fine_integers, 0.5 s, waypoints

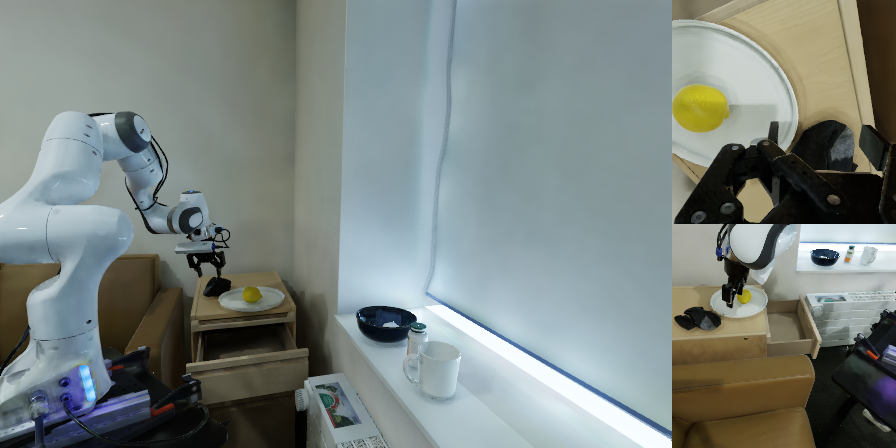R 574 401 317, 24 10 -97, -54 84 -5, 71. Camera -207 -846 709, 78 61 -13, 62 -79 0
57354,40062,31690,-8210,27654,377,7117

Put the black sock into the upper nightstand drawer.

65501,48425,32106,-7984,26776,1713,7100
